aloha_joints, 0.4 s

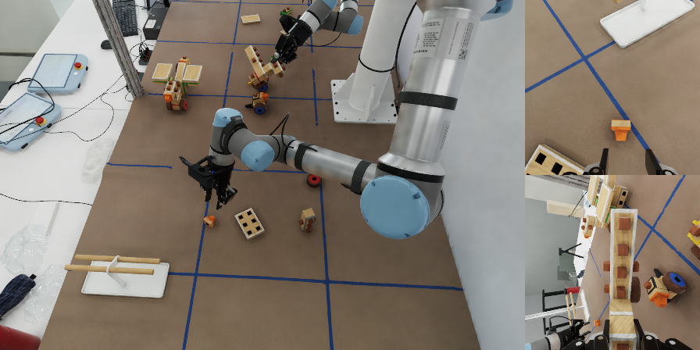R joints 10 -63 100 -33 61 119, 380 28 204, 62 61 -49, -37 -32 -87, 32. L joints -54 -99 -92 -105 -104 -100, 565 590 87, 22 30 -93, 81 -58 0, 45. Camera 385 1124 1007, 2 -57 -82, -100 -4 0
[-0.944, -1.733, -1.613, -1.840, -1.813, -1.746, 0.51, 0.179, -1.100, 1.752, -0.583, 1.062, 2.078, 0.36]

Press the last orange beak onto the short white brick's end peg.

[-0.941, -1.738, -1.568, -1.878, -1.803, -1.751, 0.51, 0.179, -1.101, 1.752, -0.582, 1.061, 2.077, 0.00]
